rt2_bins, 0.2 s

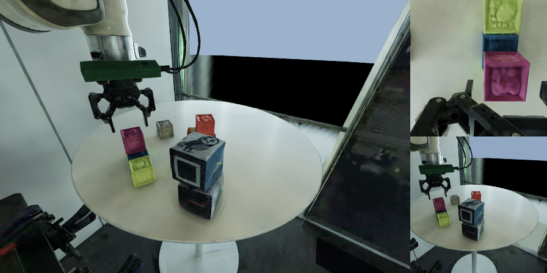R 447 30 122, 1 0 -100, -90 44 -1, 79. Camera 237 -361 324, 72 48 -49, 57 -82 3

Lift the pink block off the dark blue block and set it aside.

0 128 128 115 128 128 129 24
